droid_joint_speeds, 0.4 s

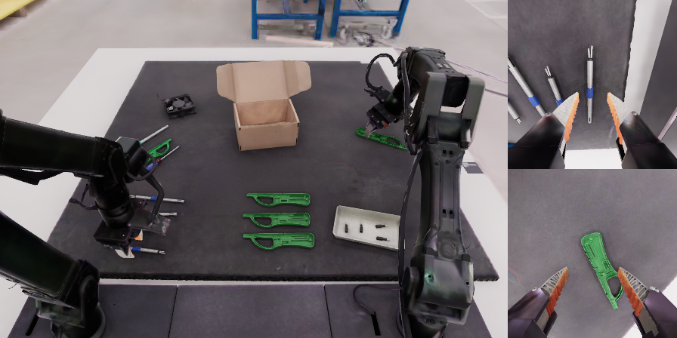R joints -8 153 141 -66 -12 -47, 555 -370 51, 25 16 -95, 57 -82 1, 75. L joints -11 78 32 -43 0 86, 176 250 35, 0 0 -100, -99 14 0, 41. Camera -220 -7 623, 73 0 -69, 0 -100 -1

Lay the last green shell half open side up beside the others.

[-0.01, 0.06, -0.07, 0.16, -0.01, 0.09, 0.13, 0.00, 0.00, 0.00, 0.00, 0.00, 0.00, 0.55]
